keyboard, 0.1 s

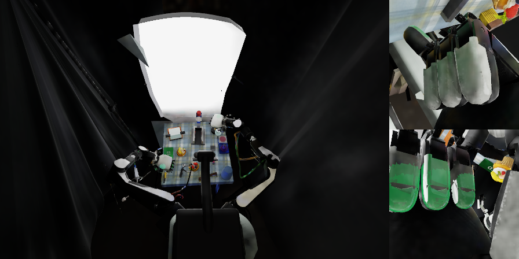R 176 1107 724, -14 97 -21, 81 -1 -59, 15, tips 50 97 67, 58 65 76, 27 85 -5, 45 78 -12, 57 80 -32. L -206 1212 447, -6 85 -52, 99 1 -10, 23, tips 37 -98 72, 40 -53 78, 18 -76 6, 34 -76 -8, 48 -75 -21. Camera 1256, 0 84 55, 100 0 0

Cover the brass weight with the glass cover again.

R> f1 w10 e2 x15 L> z6
